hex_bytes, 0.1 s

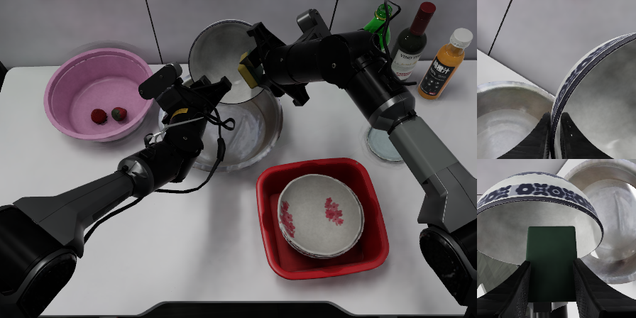R 15 569 457, -52 71 48, 55 71 -45, 34. L -82 645 485, 10 43 90, 80 -57 18, 8. Camera 846, -2 89 45, 100 2 0

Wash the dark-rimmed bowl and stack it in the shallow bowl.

800800800800800800FFF804805802800800800FFF
